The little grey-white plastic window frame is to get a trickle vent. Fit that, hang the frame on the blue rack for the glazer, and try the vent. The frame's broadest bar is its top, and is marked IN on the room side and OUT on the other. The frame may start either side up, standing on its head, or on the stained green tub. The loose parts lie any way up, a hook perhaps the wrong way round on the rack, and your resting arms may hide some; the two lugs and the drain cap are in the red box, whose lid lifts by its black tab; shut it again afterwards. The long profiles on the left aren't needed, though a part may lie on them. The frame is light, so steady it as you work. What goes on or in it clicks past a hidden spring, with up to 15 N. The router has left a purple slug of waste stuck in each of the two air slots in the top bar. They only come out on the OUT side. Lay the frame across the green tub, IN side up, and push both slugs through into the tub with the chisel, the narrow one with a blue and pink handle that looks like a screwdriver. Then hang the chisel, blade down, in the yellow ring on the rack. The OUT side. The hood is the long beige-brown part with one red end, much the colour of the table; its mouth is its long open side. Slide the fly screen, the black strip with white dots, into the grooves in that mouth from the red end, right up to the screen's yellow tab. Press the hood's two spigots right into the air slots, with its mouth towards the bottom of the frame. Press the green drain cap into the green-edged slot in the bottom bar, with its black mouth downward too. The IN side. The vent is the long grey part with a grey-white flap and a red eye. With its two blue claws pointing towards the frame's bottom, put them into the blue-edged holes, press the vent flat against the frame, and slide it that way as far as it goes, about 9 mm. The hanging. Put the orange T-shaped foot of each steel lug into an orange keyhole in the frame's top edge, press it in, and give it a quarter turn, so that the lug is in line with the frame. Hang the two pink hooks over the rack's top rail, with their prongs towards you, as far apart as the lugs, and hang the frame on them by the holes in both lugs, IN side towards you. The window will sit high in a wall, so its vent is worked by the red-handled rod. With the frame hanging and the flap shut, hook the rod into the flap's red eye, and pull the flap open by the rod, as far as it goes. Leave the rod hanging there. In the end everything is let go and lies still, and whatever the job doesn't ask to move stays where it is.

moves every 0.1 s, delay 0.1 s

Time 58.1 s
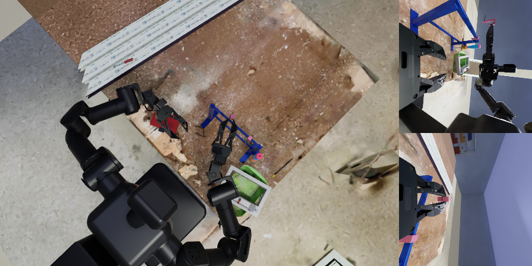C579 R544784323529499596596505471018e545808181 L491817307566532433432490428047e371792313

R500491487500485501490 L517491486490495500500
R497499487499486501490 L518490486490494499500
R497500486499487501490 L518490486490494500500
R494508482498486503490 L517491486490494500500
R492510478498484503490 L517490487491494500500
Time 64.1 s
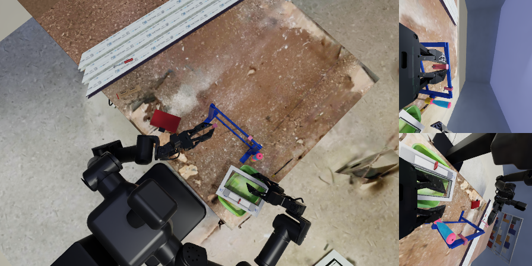C579 R570825258438563546539475589041e558785163 L525800319584507554554494416017e392826279

R557518512500489464500 L509496513505483499490
R554516516499486465500 L511497515504488500490
R551514517498485468500 L513499517503492500490
R539511515498487475500 L515500519502496500490e519498516
R529507512498489481500 L517502519e515496521
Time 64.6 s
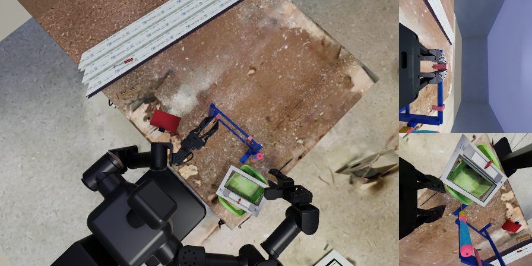C579 R598836263479592533495465594041e562782179 L530798328568501574574499432017e407830277

R524510508497488482500 L510500513
R520514506497487482500 L503499506
R514514504497488484500 L501500502
R510514501497489487500 Le499497512
R505516499497488488500 Le498496514
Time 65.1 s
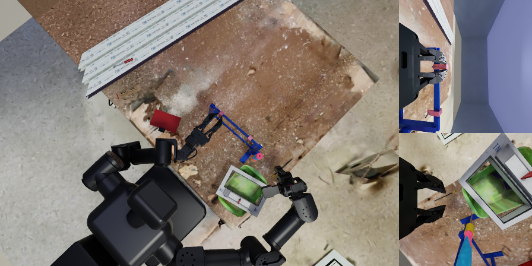C579 R609843265503596526466476591041e563779187 L533798332567501574574499433017e411829281

R502518497496488488500 L500499502
R498523492495487488500
R494527490495486488500
R493528489495487489500
R493527489495488489500 Le498496511
